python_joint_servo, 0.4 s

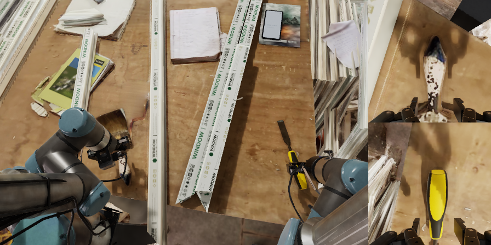R joints 67 -65 166 -207 -78 -37, 326 -284 47, 33 9 -94, -27 96 -1, 55. L joints 59 -88 161 -164 -88 -61, 274 351 55, 3 2 -100, -50 86 1, 57. Camera 73 -2 866, 40 15 -91, 16 -98 -9
right.servo_j([1.165, -1.131, 2.897, -3.618, -1.355, -0.652])
right.gripper.move(0.055)
left.servo_j([1.031, -1.530, 2.808, -2.863, -1.536, -1.067])
left.gripper.move(0.057)

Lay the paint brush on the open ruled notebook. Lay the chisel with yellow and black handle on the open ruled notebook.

right.servo_j([1.165, -0.902, 2.890, -3.840, -1.355, -0.652])
right.gripper.move(0.056)
left.servo_j([1.071, -1.300, 2.800, -3.070, -1.572, -1.027])
left.gripper.move(0.056)
